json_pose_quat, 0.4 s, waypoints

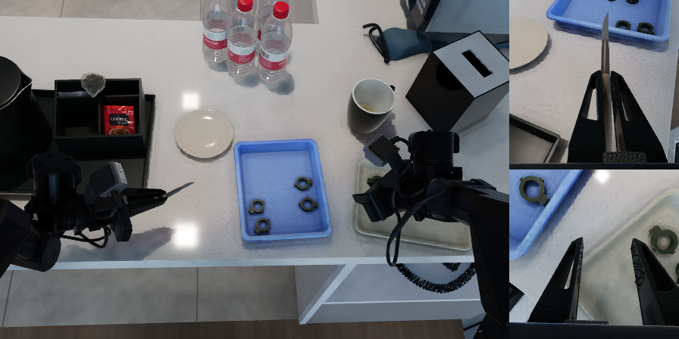R 404 -278 66, 45 35 -82, 62 -79 0, 38. L 380 95 90, 33 -89 -30, -94 -34 0, 8. Camera 11 6 885, 47 -9 -88, -4 -100 8
{"right": {"position": [0.404, -0.278, 0.066], "rotation": [0.096, -0.902, -0.311, -0.282], "gripper": 0.038}, "left": {"position": [0.380, 0.095, 0.090], "rotation": [0.338, 0.662, -0.463, 0.483], "gripper": 0.008}}

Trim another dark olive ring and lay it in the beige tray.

{"right": {"position": [0.404, -0.227, 0.065], "rotation": [0.170, -0.787, -0.540, -0.246]}, "left": {"rotation": [0.338, 0.662, -0.463, 0.482], "gripper": 0.000}}
